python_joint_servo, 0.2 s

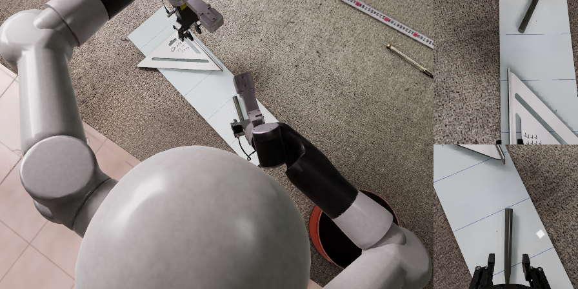R joints 54 25 -82 -108 104 51 -56, 336 62 56, 28 33 -90, 76 -64 0, 41. L joints -71 48 81 -59 -7 -7 -79, 472 320 69, -7 -29 -95, -97 24 0, 23. Camera 113 9 1023, 13 8 -99, 54 -84 0
right.servo_j([0.935, 0.441, -1.425, -1.879, 1.809, 0.896, -0.984])
right.gripper.move(0.041)
left.servo_j([-1.239, 0.838, 1.417, -1.026, -0.121, -0.125, -1.384])
left.gripper.move(0.023)

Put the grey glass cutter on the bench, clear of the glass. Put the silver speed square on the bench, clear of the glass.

right.servo_j([0.929, 0.411, -1.444, -1.817, 1.748, 0.885, -0.929])
right.gripper.move(0.040)
left.servo_j([-1.211, 0.821, 1.427, -1.017, -0.113, -0.130, -1.348])
left.gripper.move(0.022)
